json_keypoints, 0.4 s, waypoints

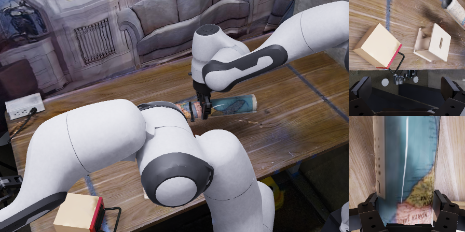R 525 64 185, -1 0 -100, -96 27 1, 57. L 299 694 366, 29 -62 -73, 0 -76 64, 83. Camera -324 591 1178, 62 -31 -72, -44 -90 0
{"right": {"points": [526.4, 63.5, 305.3, 561.8, 53.2, 184.8, 487.8, 74.2, 185.9]}, "left": {"points": [263.6, 768.0, 453.8, 299.0, 654.8, 399.1, 298.5, 733.4, 332.8]}}

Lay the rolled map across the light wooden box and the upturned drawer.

{"right": {"points": [473.2, 223.9, 308.7, 491.0, 214.7, 188.9, 453.8, 217.1, 189.0]}, "left": {"points": [263.4, 768.0, 453.7, 298.9, 654.9, 399.0, 298.4, 733.4, 332.7]}}
